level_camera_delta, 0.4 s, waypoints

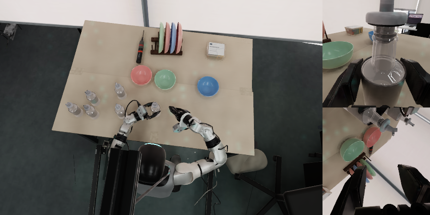R 66 1141 343, -57 50 65, -69 -72 -5, 44. L -24 1266 387, 90 2 44, 44 -2 -90, 53. Camera 1367, 0 96 29, 100 0 0

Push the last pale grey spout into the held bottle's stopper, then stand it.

R500500500500500500501 L505500495500502499489
